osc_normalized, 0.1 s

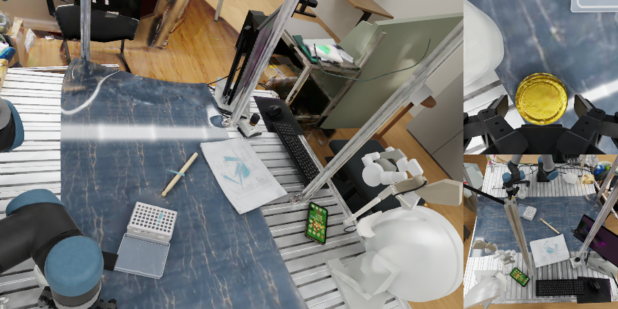R 310 -318 19, 0 1 -100, 91 -41 -1, 85. Camera 325 -508 782, 46 56 -69, 89 -31 34

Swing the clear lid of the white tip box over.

[0.000, 0.002, 0.123, 0.029, -0.012, 0.000, -0.99]
